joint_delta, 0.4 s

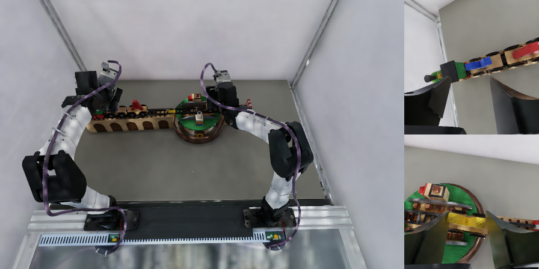R joints 26 101 69 8 15 5, 483 -112 174, 91 17 -38, 19 -98 1, 60. L joints 3 85 75 -29 -1 26, 424 348 222, 78 6 -62, -21 -91 -35, 65. Camera -184 -23 902, 54 -2 -84, -2 -100 2

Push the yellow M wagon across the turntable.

R478492468519484494499 L500500500500500499501
